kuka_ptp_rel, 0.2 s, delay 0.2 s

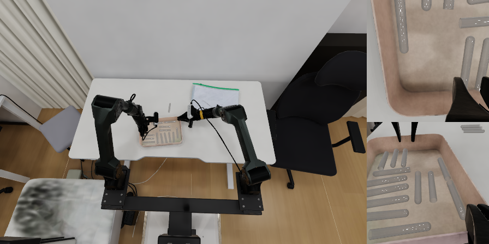R joints 17 162 -97 -85 -65 29, 392 35 54, -2 94 -35, 100 1 -1, 4. L joints -12 121 -53 -8 23 79, 300 233 60, -3 -6 -100, -99 -13 4, 20. Camera -187 -24 1106, 47 3 -88, 4 -100 -1

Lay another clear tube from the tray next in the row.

R: GRIP(3.3)
L: PTP_REL {A1 -0.01, A2 1.28, A3 -0.22, A4 -0.48, A5 -0.66, A6 0.63}
L: GRIP(18.9)
